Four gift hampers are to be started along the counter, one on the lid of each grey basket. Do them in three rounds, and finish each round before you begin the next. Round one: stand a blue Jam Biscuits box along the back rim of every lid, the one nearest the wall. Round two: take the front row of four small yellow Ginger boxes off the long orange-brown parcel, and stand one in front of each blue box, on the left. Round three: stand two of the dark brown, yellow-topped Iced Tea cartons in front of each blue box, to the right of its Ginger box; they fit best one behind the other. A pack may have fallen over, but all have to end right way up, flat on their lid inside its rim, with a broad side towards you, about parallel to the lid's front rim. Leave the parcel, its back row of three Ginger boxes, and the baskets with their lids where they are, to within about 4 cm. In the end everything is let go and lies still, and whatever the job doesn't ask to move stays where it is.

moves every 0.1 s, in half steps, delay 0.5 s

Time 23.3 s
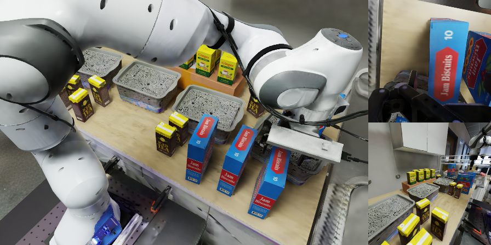C547 R567641352500600500408500539088e451544336

R504500499
R504500499
R504500499
R504500499
R504500499
R504500499
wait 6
R498510500
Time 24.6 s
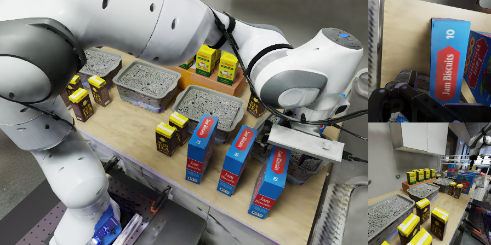C547 R567641352500600500408500539088e452544337

R496522497
R496538497
R496550499
R498560502
R497564504
R497558506
R497552507
R497536507506500499500
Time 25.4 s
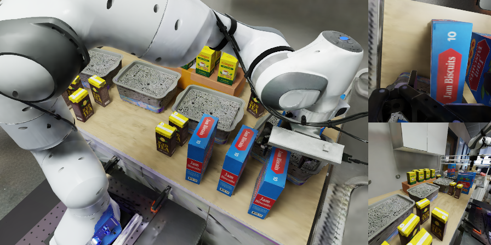C547 R568644352500600499408500540088e453544338

R496522509508500500500
R496512509508498500460
R496506509509498498460
R496506509509498498460
R496506509509498498460
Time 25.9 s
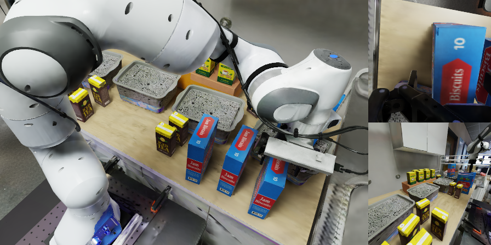C547 R568653351499600496408501540088e456545340

R495506507506498499460
R495504503504498499460
R493504503502498500460
R493504503502498500460
R493504503502500500460
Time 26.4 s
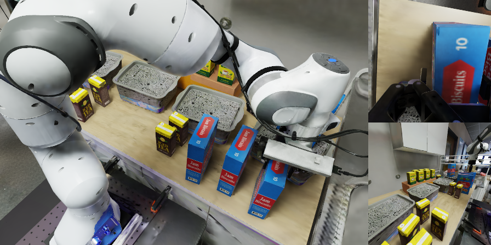C547 R568654351499600497408500540059e457545341

R493504503
R493504503
R494504501
R494504501
R496492501
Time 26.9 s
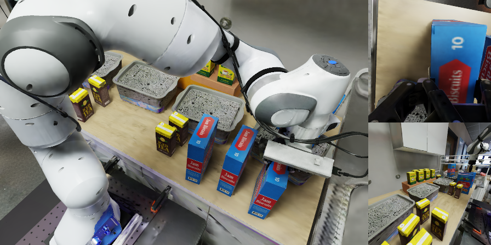C547 R568654352500600499408500539046e456545340

R496480501
R493454503498498500490
R493430505496496499490
R490386508491490496490
R492348509483486491490
R499326518478480486490
R502360513482486486490
R505364519483486484490
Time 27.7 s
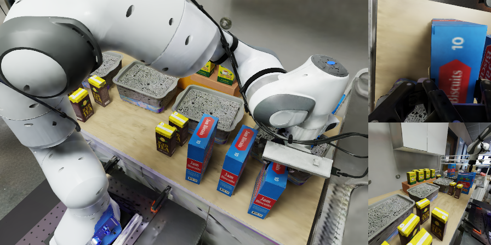C547 R567654352500600500408500539046e455545339

R513386527483484484490
R521392539483480483490
R524404557485474481490
R524416568487470481490
R519428573487464481490
